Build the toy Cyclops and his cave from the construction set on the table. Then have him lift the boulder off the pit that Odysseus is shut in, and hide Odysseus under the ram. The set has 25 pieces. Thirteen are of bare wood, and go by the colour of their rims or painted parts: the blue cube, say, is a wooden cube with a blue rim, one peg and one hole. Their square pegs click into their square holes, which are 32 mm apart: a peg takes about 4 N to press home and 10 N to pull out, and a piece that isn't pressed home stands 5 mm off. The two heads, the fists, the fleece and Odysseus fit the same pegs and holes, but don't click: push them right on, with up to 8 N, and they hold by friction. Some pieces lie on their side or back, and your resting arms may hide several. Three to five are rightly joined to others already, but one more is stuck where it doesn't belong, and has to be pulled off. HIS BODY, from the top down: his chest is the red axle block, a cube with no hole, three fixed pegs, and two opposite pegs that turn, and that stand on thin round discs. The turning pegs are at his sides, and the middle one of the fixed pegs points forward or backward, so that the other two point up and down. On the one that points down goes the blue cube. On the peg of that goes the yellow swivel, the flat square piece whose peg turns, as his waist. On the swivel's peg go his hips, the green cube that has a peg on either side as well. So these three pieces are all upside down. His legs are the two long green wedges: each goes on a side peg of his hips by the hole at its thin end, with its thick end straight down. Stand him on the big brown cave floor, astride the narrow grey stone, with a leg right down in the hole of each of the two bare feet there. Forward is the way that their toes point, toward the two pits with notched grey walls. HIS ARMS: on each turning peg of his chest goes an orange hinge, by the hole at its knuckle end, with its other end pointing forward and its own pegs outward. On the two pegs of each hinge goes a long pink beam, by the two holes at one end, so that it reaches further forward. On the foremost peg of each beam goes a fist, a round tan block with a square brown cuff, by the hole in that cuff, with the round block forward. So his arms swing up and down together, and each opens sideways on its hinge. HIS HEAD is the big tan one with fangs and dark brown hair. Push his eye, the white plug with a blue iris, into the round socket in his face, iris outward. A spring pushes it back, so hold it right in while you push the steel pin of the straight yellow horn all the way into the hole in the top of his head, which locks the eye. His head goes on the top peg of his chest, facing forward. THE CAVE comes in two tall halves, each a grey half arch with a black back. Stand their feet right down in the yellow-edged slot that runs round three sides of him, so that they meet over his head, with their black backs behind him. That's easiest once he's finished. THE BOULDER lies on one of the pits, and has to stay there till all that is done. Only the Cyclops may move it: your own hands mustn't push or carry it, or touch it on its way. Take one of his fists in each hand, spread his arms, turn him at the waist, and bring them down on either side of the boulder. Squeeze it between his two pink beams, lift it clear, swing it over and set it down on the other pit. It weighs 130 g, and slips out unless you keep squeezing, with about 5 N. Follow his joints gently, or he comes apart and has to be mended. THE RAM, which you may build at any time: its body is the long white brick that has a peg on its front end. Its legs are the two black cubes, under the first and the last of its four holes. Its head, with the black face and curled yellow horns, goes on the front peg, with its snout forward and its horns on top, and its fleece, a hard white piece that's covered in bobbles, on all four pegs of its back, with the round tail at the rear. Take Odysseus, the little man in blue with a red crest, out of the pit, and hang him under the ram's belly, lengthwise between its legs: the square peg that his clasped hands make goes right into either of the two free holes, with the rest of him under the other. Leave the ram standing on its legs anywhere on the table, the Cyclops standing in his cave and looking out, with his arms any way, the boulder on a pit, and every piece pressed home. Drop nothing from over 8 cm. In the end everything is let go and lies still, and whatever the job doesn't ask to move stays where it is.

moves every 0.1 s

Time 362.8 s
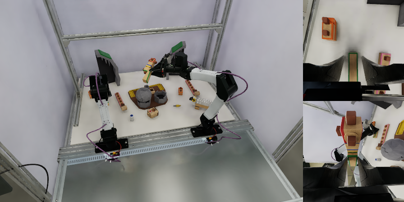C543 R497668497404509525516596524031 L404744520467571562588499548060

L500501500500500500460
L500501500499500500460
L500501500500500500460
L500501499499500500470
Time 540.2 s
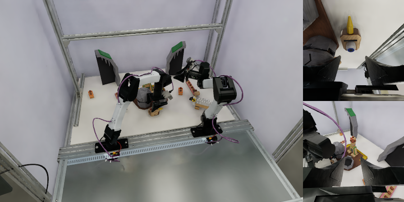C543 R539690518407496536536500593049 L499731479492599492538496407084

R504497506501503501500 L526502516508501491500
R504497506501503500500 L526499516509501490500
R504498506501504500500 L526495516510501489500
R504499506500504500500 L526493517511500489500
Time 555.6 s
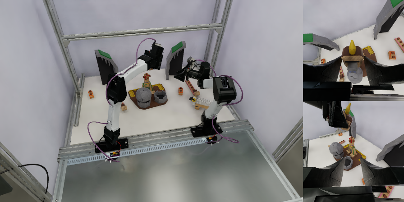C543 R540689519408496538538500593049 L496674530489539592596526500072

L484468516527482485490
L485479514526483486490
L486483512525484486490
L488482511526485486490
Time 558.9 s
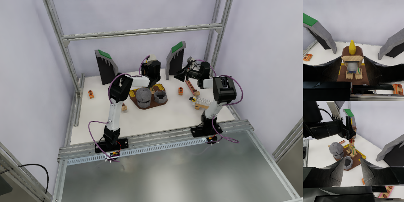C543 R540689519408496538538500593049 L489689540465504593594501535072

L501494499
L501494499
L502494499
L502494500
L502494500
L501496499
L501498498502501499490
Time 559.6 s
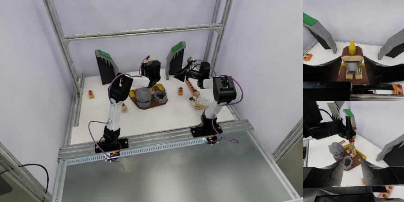C543 R540689519408496538538500593049 L489689540464504593593501536072

L501500498503501500490
L501501498
L501501498
L501500498
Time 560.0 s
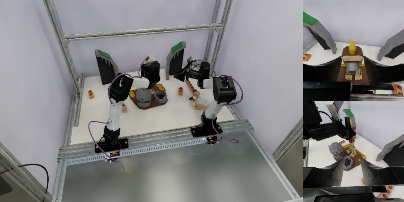C543 R540689519408496538538500593049 L488689540465502594593499535072

L502500498
L502501499
L502501499
L502501499
L502501499
L502501499
L502501499
L502501499
L502501499
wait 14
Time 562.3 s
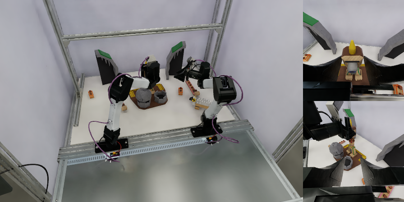C543 R540689519408496538538500593049 L488689540465501594594499535072

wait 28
L500498499
L501497498
L501497498
L500497499
L499497499
L499497499
L499497499
L499497499
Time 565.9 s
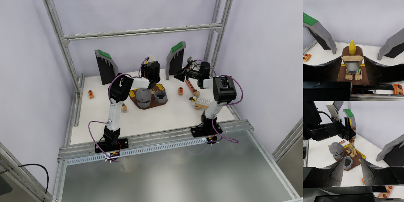C543 R540689519408496538538500593049 L489690539465502594594500535072

L499497499
L499495499
L500492500
L500493500
L500493500
L500493500
L500493500
L500493500
L500493500
L500493500
L500493500
L500493500
L500493500
L500493500
L500494500
L500494500
L500494500
L500494501
L500494501
L500494500
L500494500
L500494501
L500494501
L500494501
L500494500
L501494500
L500494500
L500494501
L500494501
L500494500
L501494500
L501494501
L500494501
L500494501
L501494500
L501494500
L500494501
L501494501
L501494500
L500494501
L500494501
L501494501
L500494501
L501494500
L501494501
L501494501
L500494501
L498493500503500498490
L495492499504499497490
L495491498504499497490
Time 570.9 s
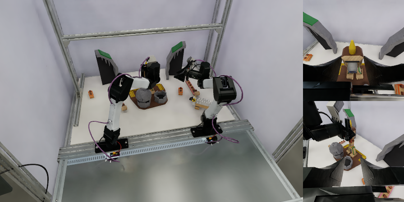C543 R540689519408496538538500593049 L488691539465503594594502535072

L496492498504499497490
L497492499504500497490
L497492499504499497490
L497492499504499497490
L498492499504500497490
L497492499504500497490
L497492499504500497490
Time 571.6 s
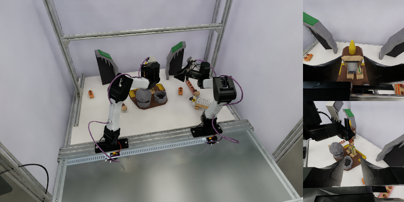C543 R540689519408496538538500593049 L488690539465503594594502535072

L498492499504500497490
L499492500504500497490
L499492500504500497490
L498492500504500497490
L499493500504500497490
L499492500504500497490
L499492500504500497490
L499492500504500497490
L499492500504500497490
L499493500504500497490
L499493500504500497490
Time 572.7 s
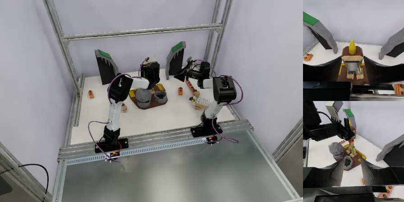C543 R540689519408496538538500593049 L488690538465502594594501535072

L499493500503500497490
L500493500503500497490
L500493500503500497490
L500493500503500497490
L500493501503500497490
L500493501503500497490
L500493501503500497490
L500493500503500497490
L500493500503500497490
L500494500503500497490
L501494501503500497490
L501494501503501497490
L501494501502501498490
L501494501502501498490
L501494501503501497490
L501494501503501498490
L501494501502501498490
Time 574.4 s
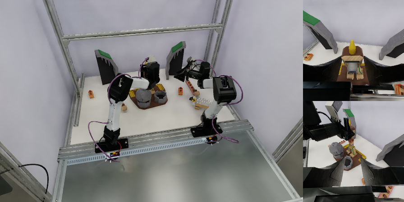C543 R540689519408496538538500593049 L487690538464502593593501536072

L501494501502501498490
L501494501502501498490
L501494501502501498490
L501494501502501498490
L501494501502501498490
L501494501502501498490
L501494501502501498490
L501494501502501498490
L501495501502501498490
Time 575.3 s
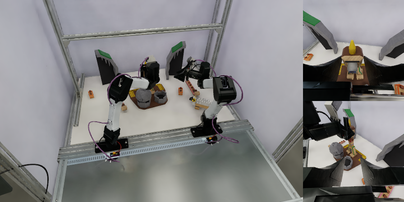C543 R540689519408496538538500593049 L487689538464502593593500536072

L501496501
L501498501
L501499501
hold
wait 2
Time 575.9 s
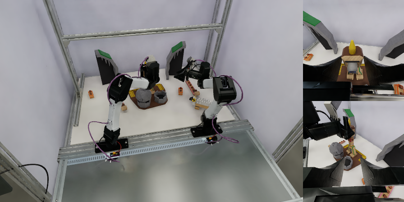C543 R540689519408496538538500593049 L487689538464501593593500536072

hold
hold
hold
hold
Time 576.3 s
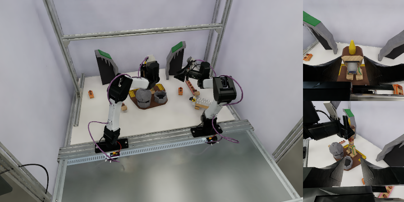C543 R540689519408496538538500593049 L487688538464501593593499536072

hold
hold
hold
L500503500
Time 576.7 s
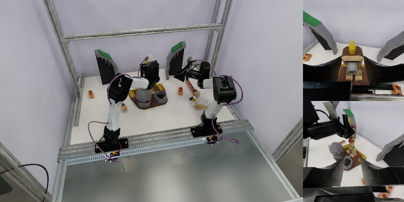C543 R540689519408496538538500593049 L487687538464500593593497536072

L500504500
L500504500
L500504500
L499500499500499499490
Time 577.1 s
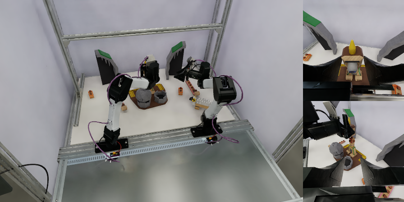C543 R540689519408496538538500593049 L487687538464500593593497536072

L497497498501498497490
L497496498501498498490
L497497498
L497499499
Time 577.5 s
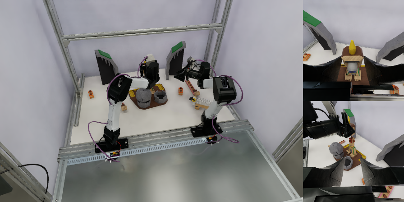C543 R540689519408496538538500593049 L487686538464499593593494536072

L498501499
L498502499
L498502499
L498502499
L498502499
L498502500
L499502500
L499502500
hold
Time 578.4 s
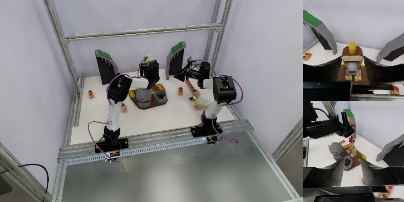C543 R540689519408496538538500593049 L487686538463499593593494537072

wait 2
L502503501499500501490
L505505503498501502490
L506505503497501502490
L508507505497502503490
L510508506496502504490
L511508506496502504490
L511508506496502504490
